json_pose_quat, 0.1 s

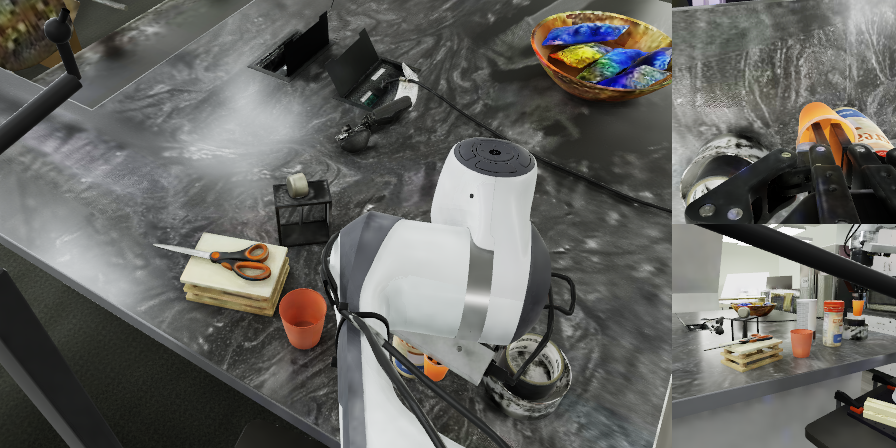R 223 15 174, 0 0 -100, 27 96 0, 8. Camera -195 -1 856, 63 24 -74, 37 -93 1
{"arm": {"position": [0.223, 0.015, 0.174], "rotation": [0.001, -0.134, -0.991, -0.001], "gripper": 0.008}}

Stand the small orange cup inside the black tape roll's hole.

{"arm": {"position": [0.241, -0.015, 0.173], "rotation": [0.000, -0.130, -0.991, 0.000], "gripper": 0.021}}
